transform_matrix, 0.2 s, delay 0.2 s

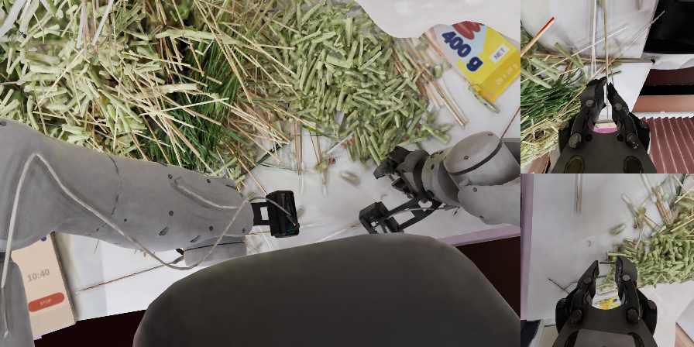R 312 -227 56, 20 27 -94, 80 51 32, 29. L 250 64 55, -1 2 -100, -100 0 1, 1. Camera 185 10 1033, 16 -2 -99, -15 -99 0
right matrix: -0.561 0.802 0.204 0.312 0.820 0.506 0.267 -0.227 0.111 0.317 -0.942 0.056; gripper: 0.029
left matrix: 0.003 -1.000 -0.013 0.250 -1.000 -0.003 0.016 0.064 -0.016 0.013 -1.000 0.055; gripper: 0.001

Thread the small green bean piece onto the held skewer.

right matrix: -0.424 0.859 0.287 0.314 0.897 0.355 0.265 -0.242 0.125 0.370 -0.921 0.058; gripper: 0.018
left matrix: 0.003 -1.000 -0.015 0.254 -1.000 -0.003 0.010 0.009 -0.010 0.015 -1.000 0.051; gripper: 0.000
